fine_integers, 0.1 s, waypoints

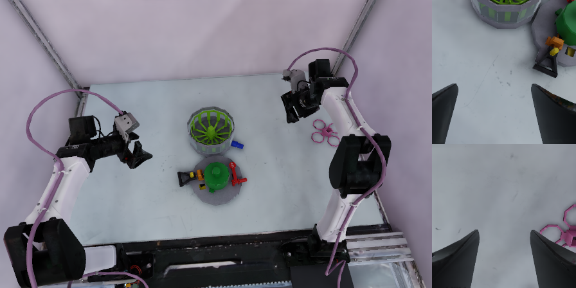R 449 -308 137, 43 21 -88, 44 -90 0, 54. L 344 225 177, 48 -72 -50, -83 -55 -1, 83. Camera -91 5 923, 49 -2 -87, -7 -100 -1
44896,-30808,13691,-28622,-6609,-7330,5446,34364,22512,17709,20878,-11281,12141,8265

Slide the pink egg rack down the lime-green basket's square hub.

44568,-35828,13889,-28232,-7284,-7650,5520,34376,22482,17697,20885,-11276,12106,8334
